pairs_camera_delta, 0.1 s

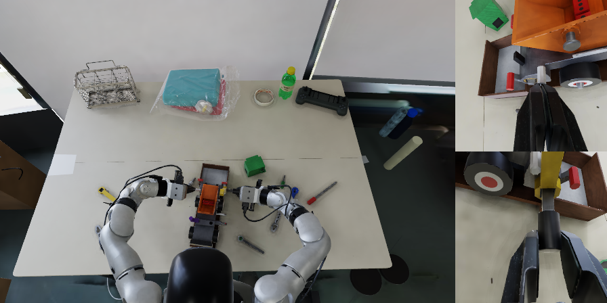R 41 141 1012, -75 -5 66, 14 -99 7, 18. L -121 128 985, 79 10 60, -13 99 0, 1. Camera 995, 1 -48 -88

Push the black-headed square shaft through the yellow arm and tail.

R: position x=-12 y=-2 z=-1 rotation rx=+0.3 ry=-1.1 rz=+0.0 grip=-18 | L: position x=+0 y=+0 z=+0 rotation rx=+0.0 ry=+0.0 rz=+0.0 grip=+1
